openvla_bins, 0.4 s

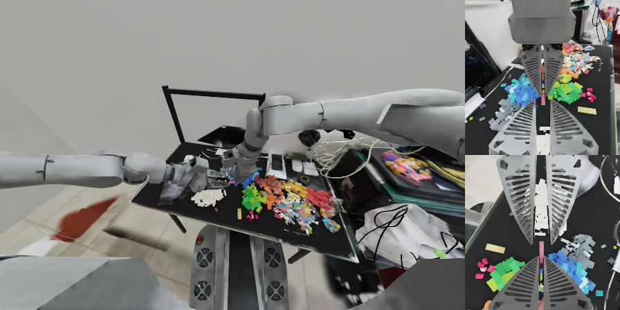R 22 123 616, -18 65 74, -26 -76 60, 6. L -30 120 592, 74 24 62, 25 76 -60, 25. Base. Camera 597, -1 -75 -67

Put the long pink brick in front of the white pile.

127 127 128 129 129 129 4 128 129 128 127 128 128 52 128 128 128
